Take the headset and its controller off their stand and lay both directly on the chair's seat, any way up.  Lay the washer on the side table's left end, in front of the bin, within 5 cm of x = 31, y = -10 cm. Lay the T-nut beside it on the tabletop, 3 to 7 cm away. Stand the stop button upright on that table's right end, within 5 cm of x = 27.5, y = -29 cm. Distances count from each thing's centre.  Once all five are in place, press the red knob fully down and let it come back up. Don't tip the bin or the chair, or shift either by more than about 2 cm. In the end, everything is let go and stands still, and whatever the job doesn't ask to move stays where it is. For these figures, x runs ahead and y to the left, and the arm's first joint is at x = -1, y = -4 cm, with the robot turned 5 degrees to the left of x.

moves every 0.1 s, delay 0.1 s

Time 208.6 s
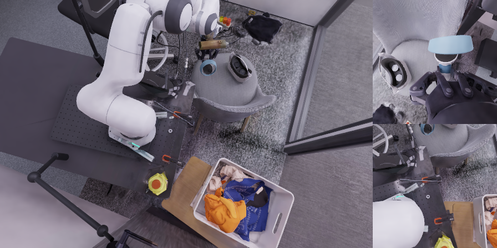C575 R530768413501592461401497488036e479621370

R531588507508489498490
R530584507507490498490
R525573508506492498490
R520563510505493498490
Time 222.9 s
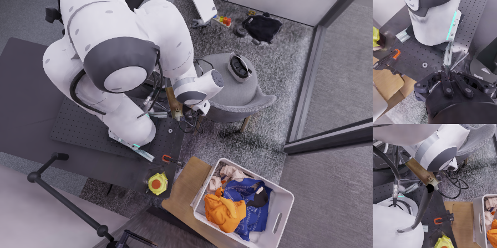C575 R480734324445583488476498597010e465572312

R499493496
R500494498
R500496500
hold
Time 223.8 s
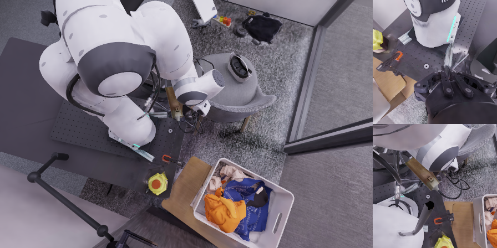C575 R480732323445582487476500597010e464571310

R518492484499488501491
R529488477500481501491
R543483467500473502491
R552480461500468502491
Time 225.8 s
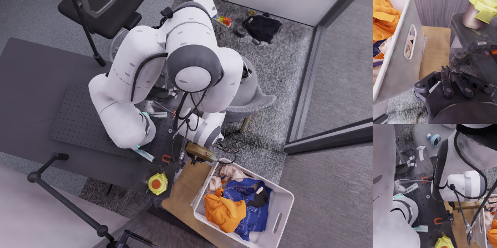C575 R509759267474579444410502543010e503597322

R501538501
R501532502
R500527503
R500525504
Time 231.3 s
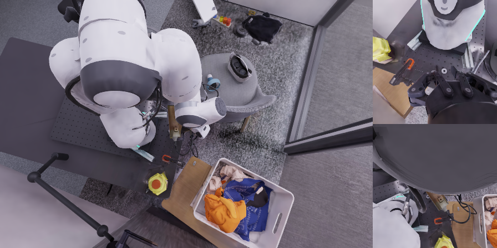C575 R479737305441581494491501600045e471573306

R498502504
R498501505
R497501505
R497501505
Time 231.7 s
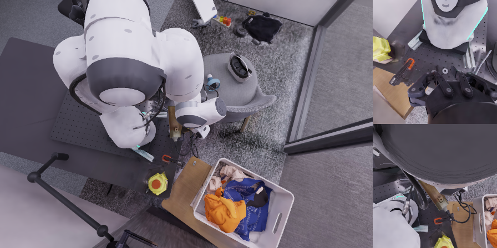C575 R479738305441581494491501600045e472574307

R497501503
R497501503
R498500502
R498500502
R498500502
R498500502
R498500502
R498500502
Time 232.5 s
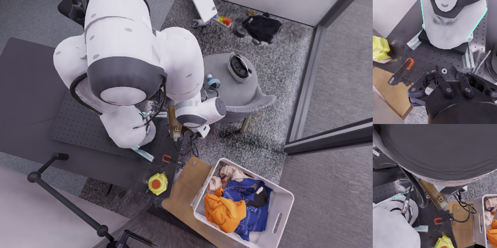C575 R479738305441581494490500600045e472574308

R498500501
R498500500
hold
hold
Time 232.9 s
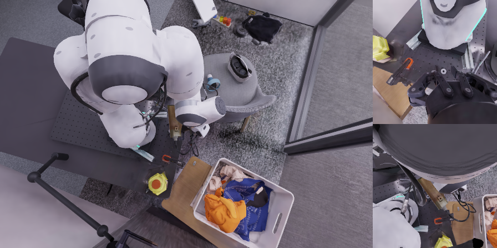C575 R478738306441580494489500599045e472574308

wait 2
R500503499500500500489
R500506499500500500489
R500506499500500500491
R501508499
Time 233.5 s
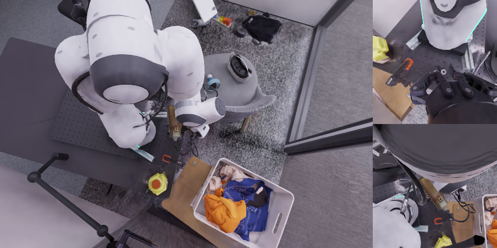C575 R478738306440580494490500599034e473574308

R503509499
R503509499
R504508500
R503508500
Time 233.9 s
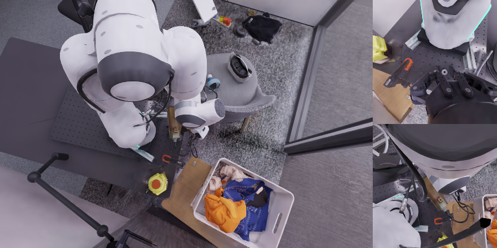C575 R477740305440580495490499600034e475575310

R503507501
R503507502
R503507502
R503507502
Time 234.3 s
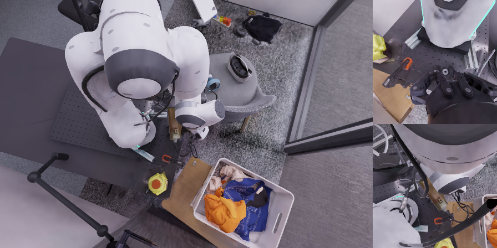C575 R478741305440580495490500600034e477576311

R502506502
R502506502
R500500500500500500500
hold
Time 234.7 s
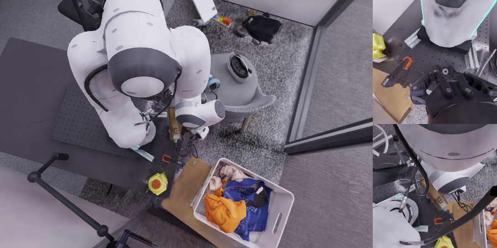C575 R478742305440580494490499599034e478577312

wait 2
R500500500500500500466
R500500500500500500466
R500500500500500500468
R500500499500500500478
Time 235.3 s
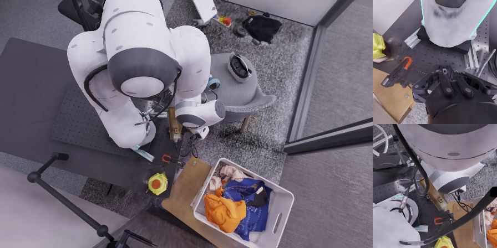C575 R478742305440580495490499599020e478577312

R500501499500500500483
R500501499500500500483
R500495500500500500483
R500490500
R501481500
R502471500
R503469501
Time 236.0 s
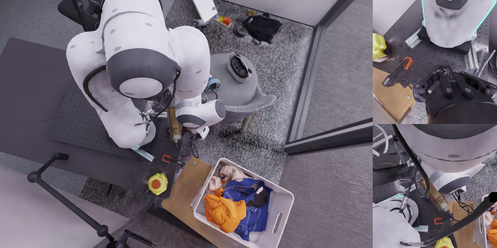C575 R478741305439579494489499599018e477576311

R504469502
R502477502
R499484501
R496489500
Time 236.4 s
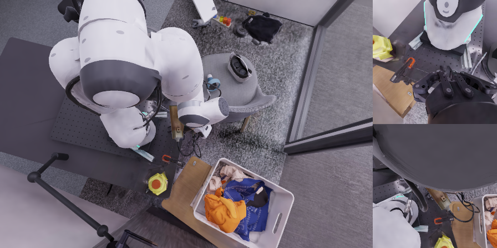C575 R480735305440580495489498599018e470573306

R494492498
R494493498
R495494498
R496493498
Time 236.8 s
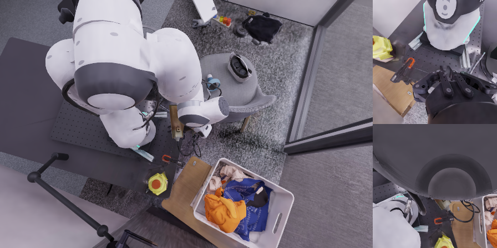C575 R480734306440580495489498599018e469572305

R496493498
R496493498
R496493498
R496493498
R496494499
R497496500
R498498500
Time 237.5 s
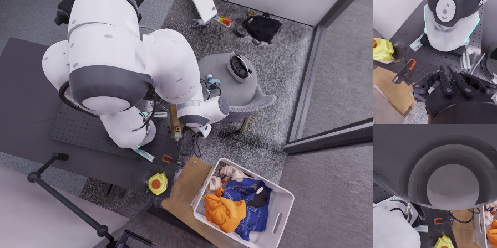C575 R479733305440580494490499599018e467572304

hold
hold
hold
hold
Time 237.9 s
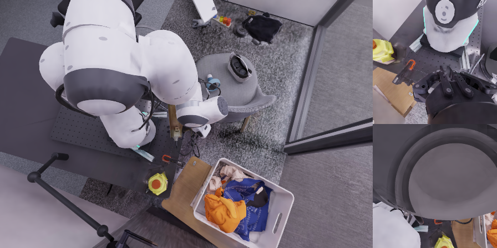C575 R479733305440580495490499599018e466572303

R504498498499496500490
R508496497499493500490
R520491495499484501490
R531486493498476502490
R543482491498468503490
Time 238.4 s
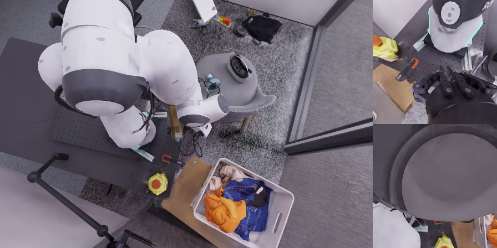C575 R480731303440580489482500598018e465571303

R550481490498462504490
R552483482498459505490
R552485474498457505490
R549494455498458506490
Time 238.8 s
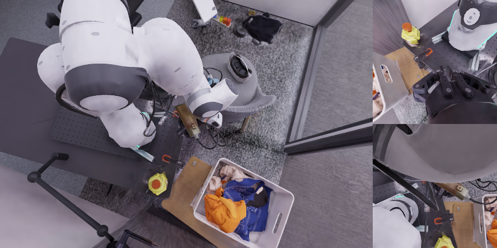C575 R493725298447578467450503587018e465571304

R546501440497459507490
R540513428498463507490
R536524421499466507490
R526547430500473506490
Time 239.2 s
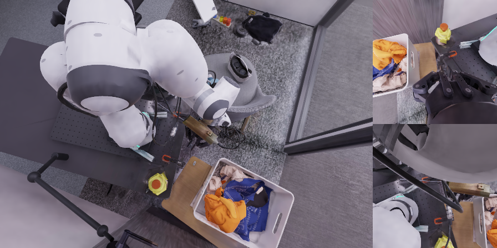C575 R506723280463575445421505561018e468572304

R516565441501479506490
R505581458501486506490
R500590468500491506490
R501586478499495505490e599575533
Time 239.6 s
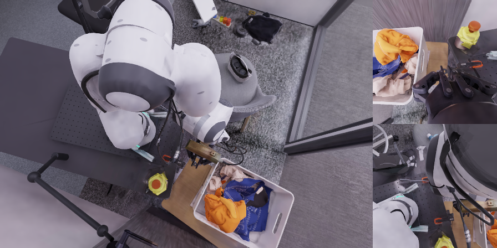C575 R509737262472575440411503546018e482579306

R502579484498496504490e585576527
R505571492499496503490
R506565499500497502490
R506557503501497501490
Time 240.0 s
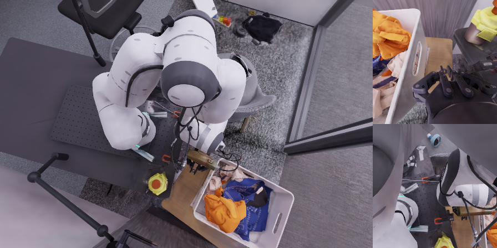C575 R508755256471573438410501544018e503594313

R505551505501497501490
R504542505502498501490
R502534506502498501490
R502529507502498501490
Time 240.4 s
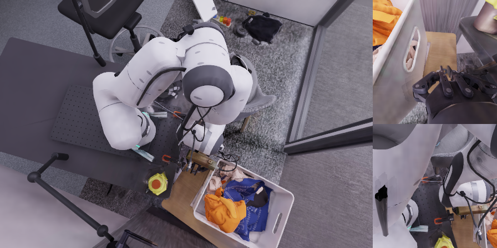C575 R509764255471572437410502543018e511605316

R501526507503498501490
R501522508503498501490
R500520508503499501490
R500518508503499501515
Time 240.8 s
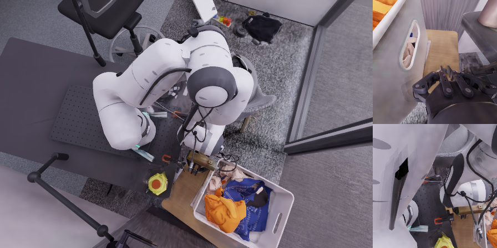C575 R509767255472572437410502543018e513608317

R499517509503499501515
R499517509503499501515
R499517509503499501507
R499517509503499502500
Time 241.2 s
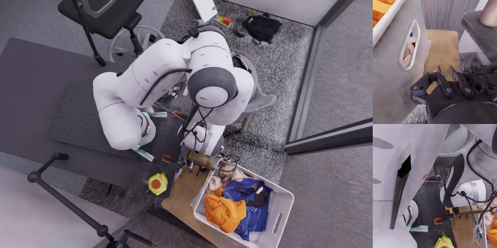C575 R509767255472572437410502543033e513608317

R499516509503499502500
R498516509503499502500
R498516508503498502500
R498516508503498502500
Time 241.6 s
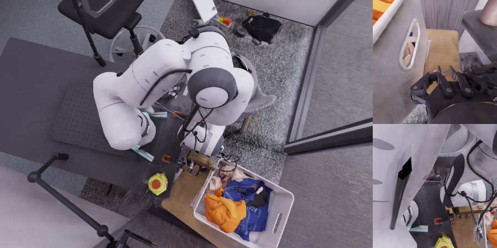C575 R509768255472572437410502543032e513609317

R498516508503498502500
R498515508503498502500
R499515508503498502500
R499514507502498502500
R500512506
R500511506
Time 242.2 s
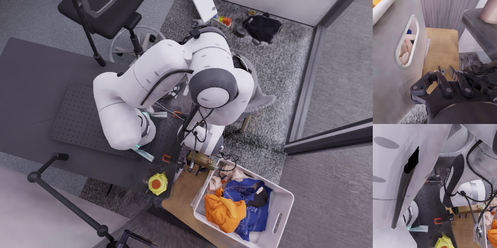C575 R509769256472572437410501543032e514610317

R499510505
R499510505
R499510505
R499510505
R499510505
R499509505
R499509505
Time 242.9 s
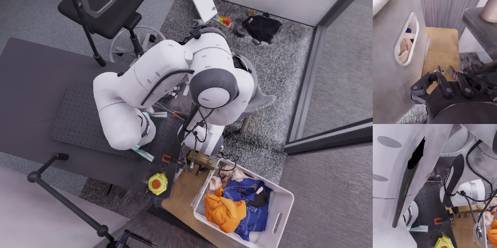C575 R509770256472573437409501542032e514610317

R500506503
R500504502
R500503502
R500503502
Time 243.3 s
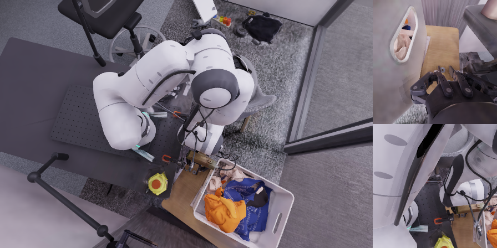C575 R509771257472573437409500541032e514610317

R500503502
R500495505
R501487508
R501464516501502500500
R502441523501503499500
R499417530501506499500
R496400535502507499500
R488393535504512499500
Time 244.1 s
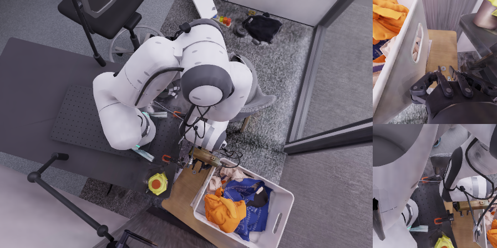C575 R513760260472573437410503544032e506600315

R480393532506515498500
R464406518508523495538
R453419506510529493538
R442438492512534491536
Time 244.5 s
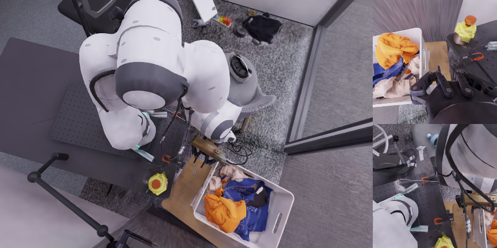C575 R512732265465574442420508559039e480578305

R438452484513536490527
R437462482514537489518
R440467483513538488509
R443469486513538487500
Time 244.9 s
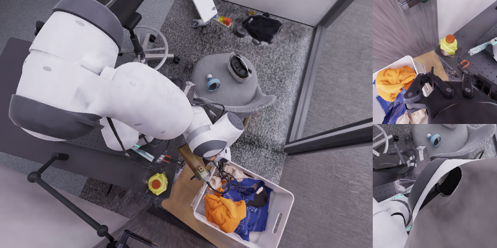C575 R498718254456581461447511584071e452570291

R446471487512538486500
R449481490512537486500e405517504
R451491491512537486500e422518511
R458509497511531488500
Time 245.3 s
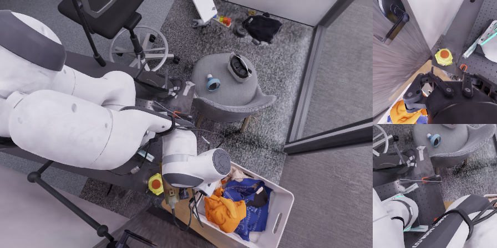C575 R482710244456588485485509598071e427572287

R465522502509525490500
R478525507508517492500
R487524509506511494500
R495517509504505497500
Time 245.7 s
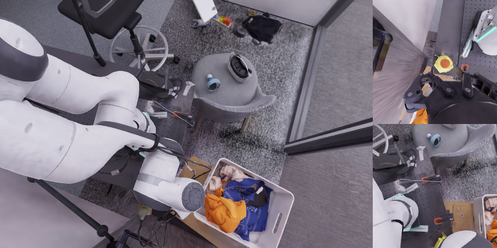C575 R471713240463593502512503599071e418575289

R499511508503502498500
R501508508
R502506508
R502506508
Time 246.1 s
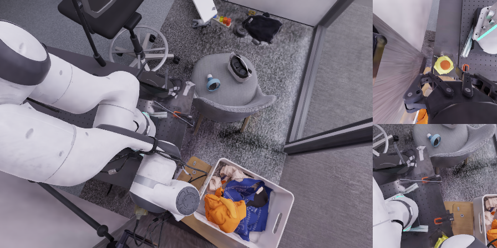C575 R470715240464593504515502599071e419574289

R502506508
R502506508
R502506508
R502505508
R502505508
R502503507
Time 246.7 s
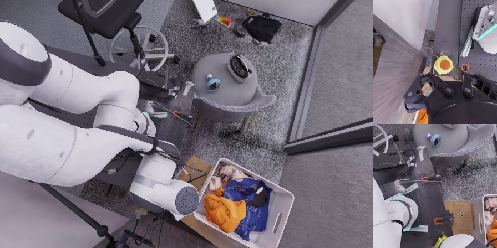C575 R470716240464593504515501599071e419574289

R502502505
R502501505
R502501505
R502501505
R502501505
R502501505
R502501504
R503501503
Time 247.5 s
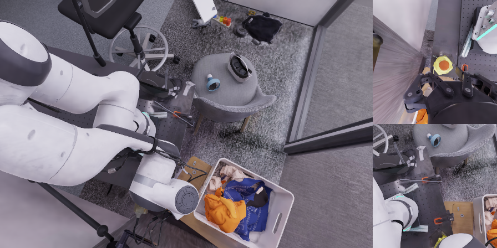C575 R469717241464593505516501599071e419574289

R502500502
R502500502
R502500501
R502500501
R502500501
R502500501
R500506502
R498512502
R494521503
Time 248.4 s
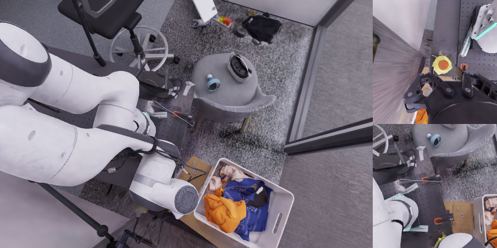C575 R470717242466594506516500599071e420574288

R490528503
R488527501
R488524499499498503500
R490516496498497503500
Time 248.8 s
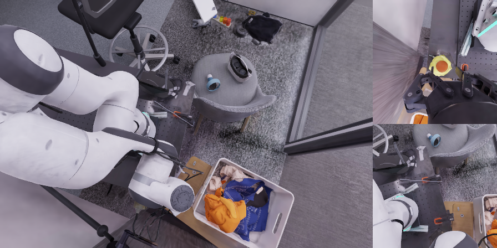C575 R469724244467594508518498598071e425573286

R493509495498497503500
R495504495498497502500
R496502495498497502500
R497500495498498501460
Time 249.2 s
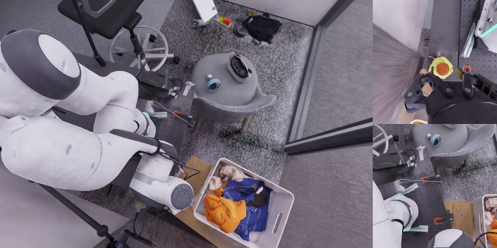C575 R467727245466594508517498598071e431572285

R497500495498498501460
R498500495498498501460
R498500495499498501460
R498493495499498501460
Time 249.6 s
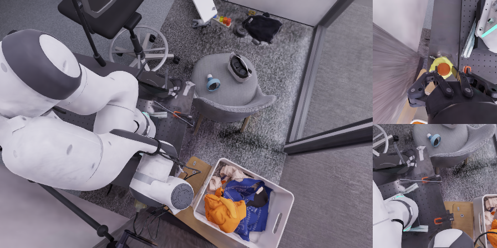C575 R467727244466594507517499599045e431572285

R498487496499498501460
R502476494499498501460
R506465492499498501460e448511511
R509463490e450512511
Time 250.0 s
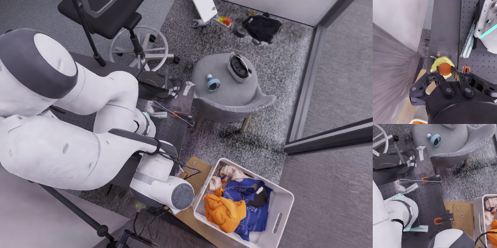C575 R468726245465593507516498599041e429572285

R510465489
R507473491
R503481494
R500486495
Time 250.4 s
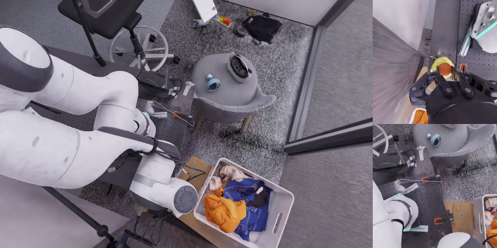C575 R470719243466594507516498599041e420574287

R499489495
R498489495498500503490
R498490495498500503490
R498490495498500503490
R498490495
R498490495
R498490495
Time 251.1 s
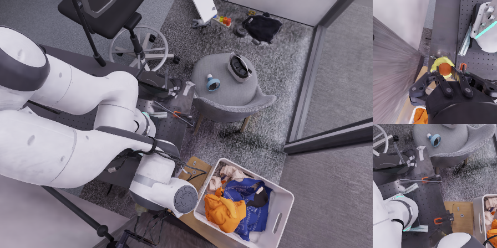C575 R471718243466594507515498599041e418575287

R499491495
R499493496
R499496497
hold
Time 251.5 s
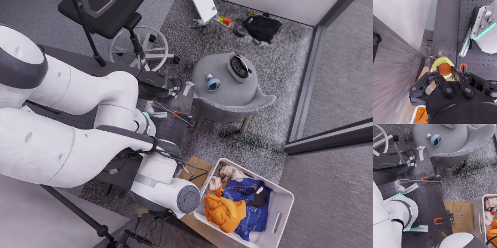C575 R471716242464593505515500599041e417575288

hold
hold
R498501500
hold
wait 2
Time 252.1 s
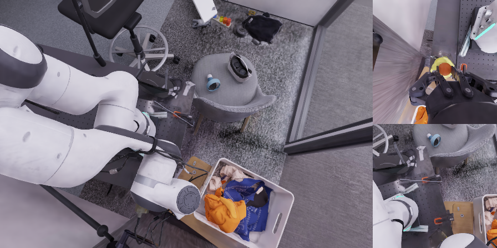C575 R470716242464593505516500599041e417575288

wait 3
R503501495500502500490
R507501490500505500490
R516501475500512500490
R525502461500519500490
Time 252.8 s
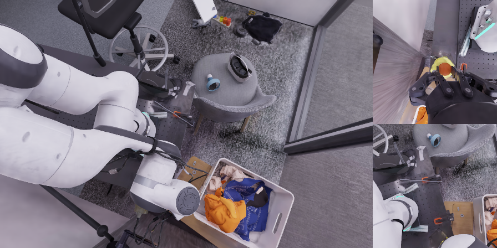C575 R471715241465593507518500598041e419575287

R533503446500524500490
R536504435498526502490
R536505428497525504490
R533506424496524506490
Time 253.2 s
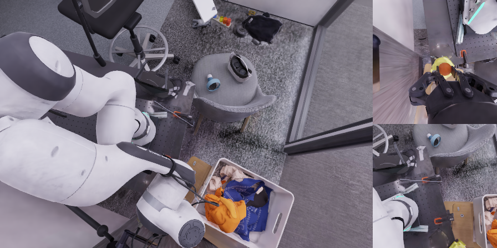C575 R480715233473594520544493590041e434573283

R525517430494518507490
R517529438493512508490
R506544455493505508490
R498555469495500507490
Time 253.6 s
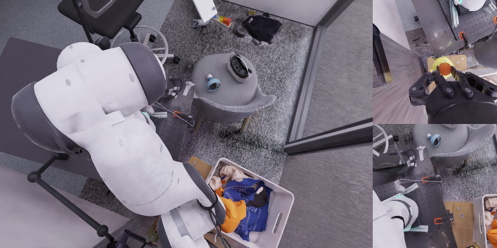C575 R490718219477594526563494577041e468575283

R494560478496498505490
R494560482496498503490
R495555484497498502490
R495550487497498501490
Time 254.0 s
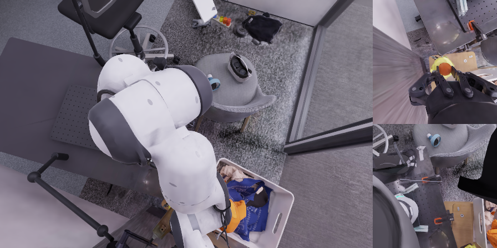C575 R490734217473593526564497577041e487584280

R495543490497497500490
R494539492497497500490
R494533493497498500490
R494528493497498499490
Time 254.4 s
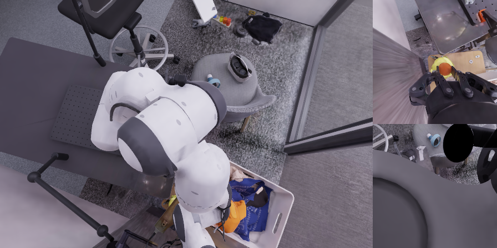C575 R489746219472592526564498577041e495592276

R495523490496498499490
R495519489497498499490
R495514488497498500490
R496509487497498499490
